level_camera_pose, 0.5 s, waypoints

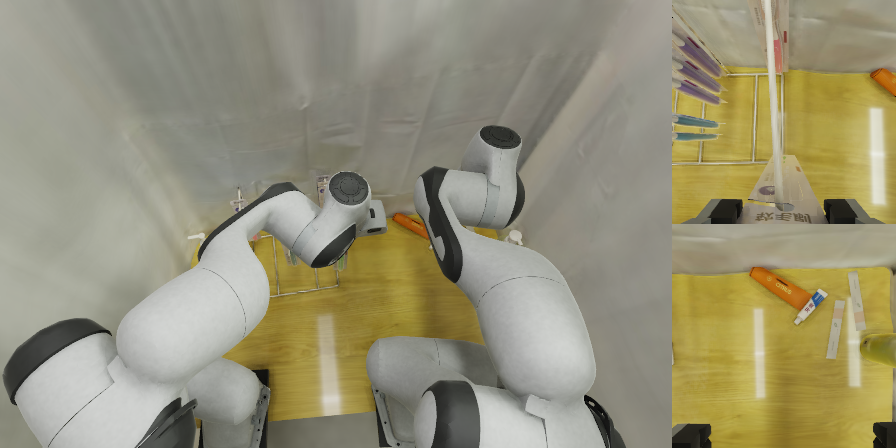R 283 780 435, 1 100 -2, 100 0 8, 78. L 9 811 402, -4 99 16, 99 2 15, 41. Camera 1126, 0 88 48, 100 1 0
R571695359501600498600500508078 L502703351496599516599502515041

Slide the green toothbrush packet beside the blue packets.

L501703338498599515599500516036
